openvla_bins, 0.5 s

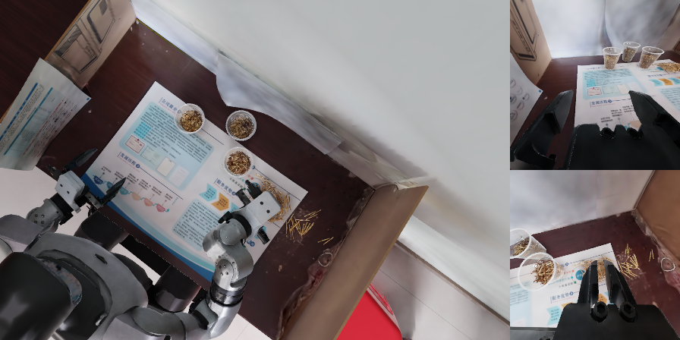R 35 64 1095, 55 -39 74, 62 78 -6, 9. L -312 -8 1118, 69 -64 35, 70 72 -5, 81. Camera 1187, -1 -8 -100

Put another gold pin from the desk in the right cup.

160 161 144 123 115 161 32 128 128 128 128 128 128 255
